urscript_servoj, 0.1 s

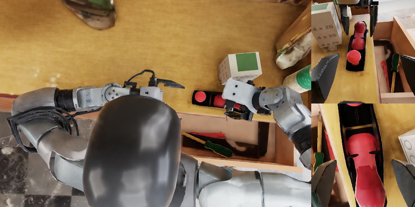R joints 54 -110 -48 -21 47 13 49, 203 -211 210, 9 37 -92, 97 -23 1, 65. L joints -54 64 -65 -39 -51 6 -13, 170 -61 260, 4 -97 -22, -99 -1 -11, 78. Camera 64 -13 863, 16 2 -99, 13 -99 0
servoj([0.9478, -1.9128, -0.8347, -0.3634, 0.8185, 0.2336, 0.8602]) # right
rq_move(52) # right
servoj([-0.9494, 1.1143, -1.1413, -0.6734, -0.8840, 0.1033, -0.2342]) # left
rq_move(13) # left

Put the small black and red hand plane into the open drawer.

servoj([1.0040, -2.0404, -0.7938, -0.3350, 0.7890, 0.1666, 0.7733]) # right
rq_move(11) # left
